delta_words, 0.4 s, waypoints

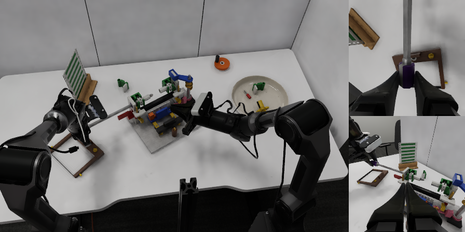R 4 853 619, -88 18 44, 45 0 89, 0. L -294 924 582, -14 95 29, 52 32 -79, 24. Camera 1039, 0 82 57, 100 0 0

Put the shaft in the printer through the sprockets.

R right 0 tipaway 0 L right 13 away 10 tipnear 7 tipright 5 close 24
